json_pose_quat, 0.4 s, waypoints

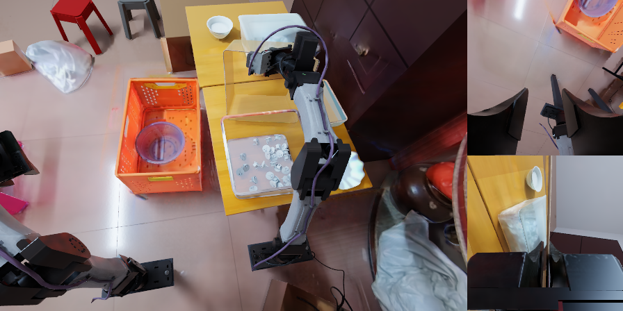R 617 -275 299, 87 36 -33, 38 -6 92, 6. L 270 432 279, 39 15 -91, 37 -93 1, 54. Camera 2 -6 844, 41 -14 -90, -16 -98 8
{"right": {"position": [0.617, -0.275, 0.299], "rotation": [0.271, 0.520, 0.630, 0.509], "gripper": 0.006}, "left": {"position": [0.270, 0.432, 0.279], "rotation": [0.037, -0.960, -0.184, -0.210], "gripper": 0.054}}

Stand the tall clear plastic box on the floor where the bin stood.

{"right": {"position": [0.616, -0.274, 0.305], "rotation": [0.274, 0.515, 0.631, 0.511], "gripper": 0.000}}
